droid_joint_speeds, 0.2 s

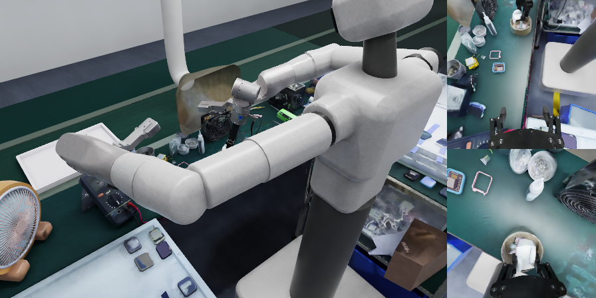R joints 75 2 -94 -77 142 42 -67, 413 85 67, 18 10 -98, 51 -86 0, 32. L joints -110 87 126 -75 -42 -11 -80, 356 430 151, 11 -61 -79, -99 -16 -1, 70. Camera -321 717 847, 60 -49 -63, -63 -77 0

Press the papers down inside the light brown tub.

[-0.05, -0.05, 0.00, 0.02, 0.05, -0.25, -0.14, 0.68, 0.00, 0.00, 0.00, 0.00, 0.00, 0.00, 0.00, 0.00]
